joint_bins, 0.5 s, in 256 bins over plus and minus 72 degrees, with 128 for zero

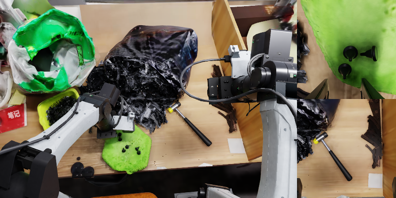R joints -13 78 99 -84 -6 -11, 278 -272 305, 46 -1 -89, -2 -100 0, 98. L joints -22 98 65 -56 0 67, 278 106 56, 3 0 -100, -100 -1 -3, 36. Camera 15 -33 774, 48 -3 -88, -8 -100 -2

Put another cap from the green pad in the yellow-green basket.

128 128 128 128 128 128 255 128 129 128 128 128 128 94
